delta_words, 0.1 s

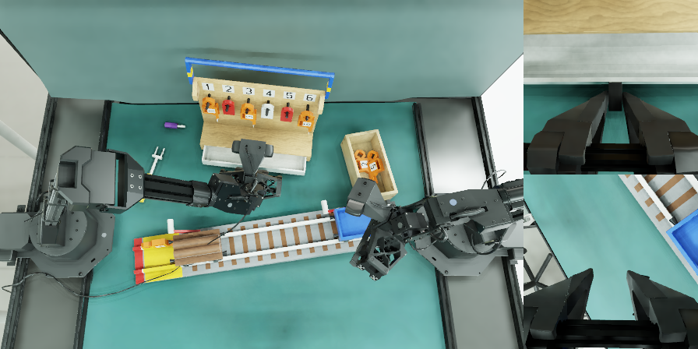R 204 833 123, -43 88 -18, 48 40 78, 32. L -9 1010 355, 6 81 59, 99 1 -12, 12. Camera 1035, 1 94 33, 100 -1 0

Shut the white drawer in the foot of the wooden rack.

R right 0 open 1 L right 2 up 1 away 20 tipaway 1 tipright 1 close 5
